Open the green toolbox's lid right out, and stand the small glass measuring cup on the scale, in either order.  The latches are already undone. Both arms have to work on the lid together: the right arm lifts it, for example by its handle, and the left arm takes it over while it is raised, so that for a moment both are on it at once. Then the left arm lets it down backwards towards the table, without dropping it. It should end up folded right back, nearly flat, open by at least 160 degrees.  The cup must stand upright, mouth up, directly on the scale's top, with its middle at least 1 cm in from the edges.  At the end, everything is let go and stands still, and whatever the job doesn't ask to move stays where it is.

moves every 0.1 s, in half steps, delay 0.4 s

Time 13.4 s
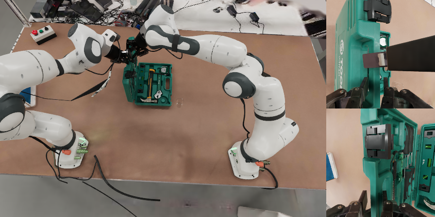C566 R454724428442581491582558498029e583663355 L457725419557580519582443497030e373629309

R511486501500500500519
R518466505499500502511
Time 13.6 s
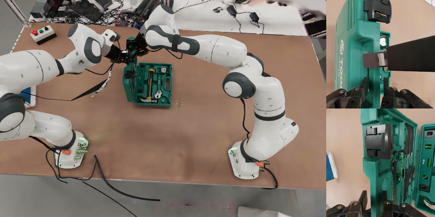C566 R454724428442581491582558498029e583663355 L457725419557580519582443497030e373629309

R537440503
R547432499500498500500
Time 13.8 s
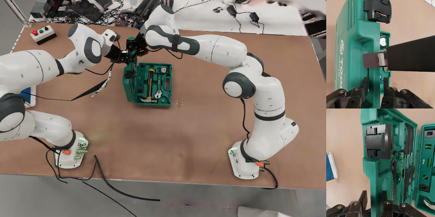C566 R455724428443581491582558498033e583663355 L457725419557580519582443497030e373629309

R553458489502494496500 L486502502500500500514
R550490476503490495500 L470502502
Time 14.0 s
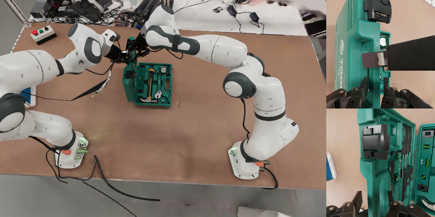C566 R456723429443582491582557498047e584662355 L457725419557580519582443497030e373629309

R561538459507484490526 L436508503
R576558449509478487526 L419510501498500499496
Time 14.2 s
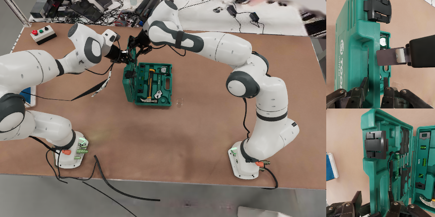C566 R460718429443582491582557498048e587659354 L457725419557580519582443497030e373629309

R588570437512476481523 L413514498498500495490
R588570437514474482513 L412520500499500493490
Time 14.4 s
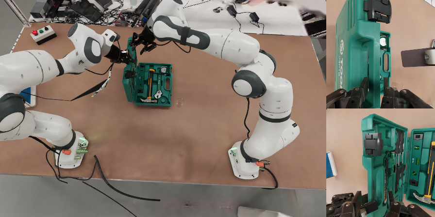C566 R466714428445583490584555501048e590655352 L456725419557580519582443497032e373629308

R591574436514474482500 L415526499502502492500
R591576436514474482500 L417530500501502494500
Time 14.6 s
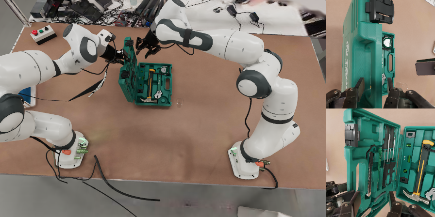C566 R474720424450586489586551509056e593650349 L449726420556580519582443497043e372629307

R591574441514474482500 L423536501500500491500
R587574439514474482500 L428542501500500491500
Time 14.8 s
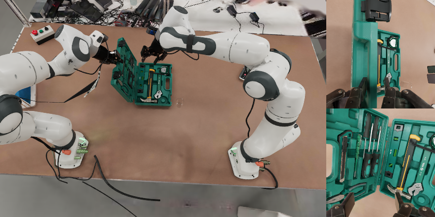C566 R483728417458590488588544519073e597646344 L439729420557580519582442498033e370629305

R589574440514474482500 L432552501500502491500
R589574440514474482500 L436556503499502493500
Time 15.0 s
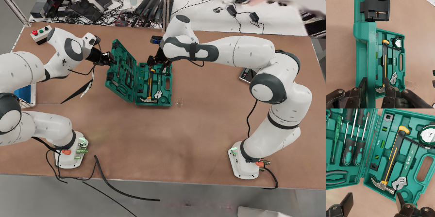C566 R493737410466593488588536530074e600642340 L430732420559579519580441497033e369629304

R586574441514474482500 L442562504500500491500
R585572442514476482500 L448566505502500492500
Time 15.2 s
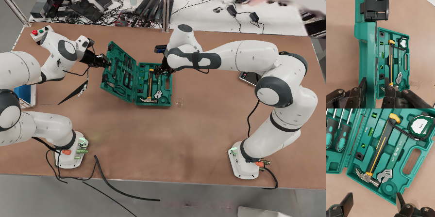C566 R503746404475596489587528540074e603639335 L421737420560577519579439498033e368629306

R569560452513480484500 L455572504502500492500
R558550462511482488500 L459574506502500492500
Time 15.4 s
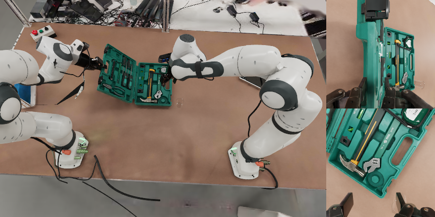C566 R514754397483598491584519550074e605637331 L413744420562576518578437498033e367629310

R533528479508488493500 L468574506502500492500
R520516488505494496500 L474574507500502491500
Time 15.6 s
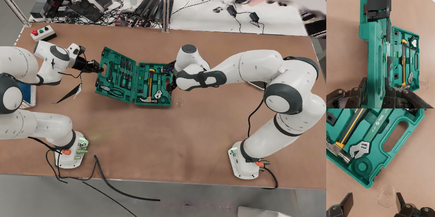C566 R523763390491599494580511559074e606635328 L407751420564575518576436498033e366628316

L485562508501502494500
R495496502 L489554508501500494500
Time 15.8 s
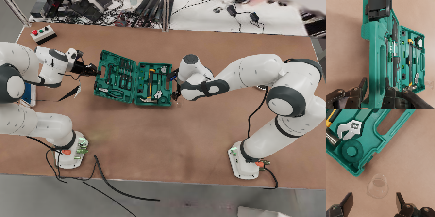C566 R533771384499600498575503567074e607634325 L401762420565573518575434498033e366629327

R494494504 L496538507503498495500
R494494504 L499534506503500495500
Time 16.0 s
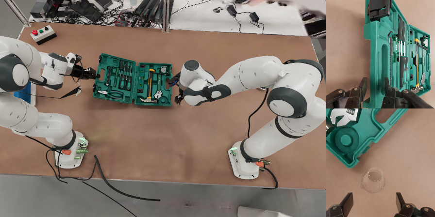C566 R536773382501600499573500568074e607634324 L397770420567572518574432498033e365630336

R494494504 L501526507
R492494503 L501522507
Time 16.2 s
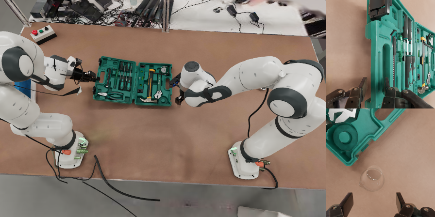C566 R536774382501600499573500569074e607634324 L396776420568571517573431498033e365632343

R495496502 L504518506502498496505
L504518506502498496505
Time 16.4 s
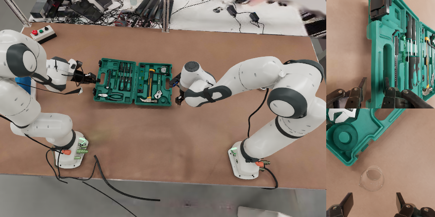C566 R536774382501600499573500569074e607634324 L395781420568571518572431498033e365634348

L504516506502500496505
L504514506
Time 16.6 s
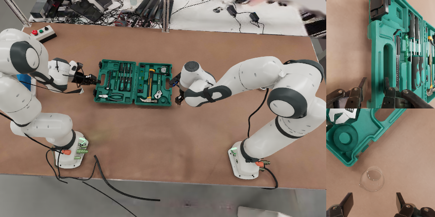C566 R535773382501600500573500569074e607634324 L395784420569570517572430497033e365635352

L504502506
L503498504
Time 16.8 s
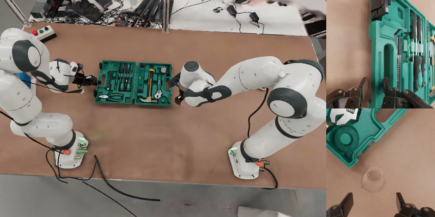C566 R535773382501600500573500568074e607634324 L395787420569570518572430498035e365637355

L501496503
L501498503
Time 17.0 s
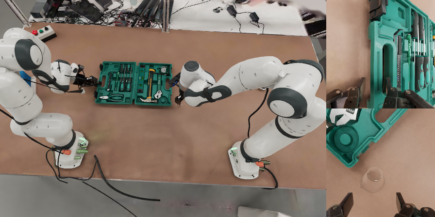C566 R535773383501600500573500568074e607634324 L395789420569570518571430498039e365638357

L501498503
hold
